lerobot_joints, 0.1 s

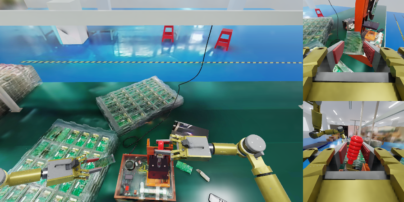R joints -91 96 -100 103 82 -79 99, 373 -35 391, 3 100 0, 100 -3 6, 35. L joints -67 -78 86 -120 -68 69 68, 366 263 233, 39 -79 -47, -89 -45 1, 46. Torso joints 402. Base. Camera 59 -1 941, 73 0 -68, 1 -100 0
{"right_j1.pos": -90.8, "right_j2.pos": 95.7, "right_j3.pos": -100.4, "right_j4.pos": 102.5, "right_j5.pos": 81.8, "right_j6.pos": -79.4, "right_j7.pos": 99.2, "right_grip.pos": 42, "left_j1.pos": -67.1, "left_j2.pos": -78.0, "left_j3.pos": 86.0, "left_j4.pos": -120.3, "left_j5.pos": -68.5, "left_j6.pos": 68.9, "left_j7.pos": 67.5, "left_grip.pos": 55, "t1.pos": 401.9, "forward.pos": 0.0, "left.pos": 0.0, "turn_left.pos": 0.0}

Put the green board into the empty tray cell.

{"right_j1.pos": -94.1, "right_j2.pos": 95.9, "right_j3.pos": -100.7, "right_j4.pos": 105.1, "right_j5.pos": 81.2, "right_j6.pos": -79.5, "right_j7.pos": 79.8, "right_grip.pos": 38, "left_j1.pos": -62.8, "left_j2.pos": -78.6, "left_j3.pos": 79.0, "left_j4.pos": -122.9, "left_j5.pos": -67.8, "left_j6.pos": 66.4, "left_j7.pos": 63.7, "left_grip.pos": 48, "t1.pos": 401.9, "forward.pos": 0.0, "left.pos": 0.0, "turn_left.pos": 0.1}
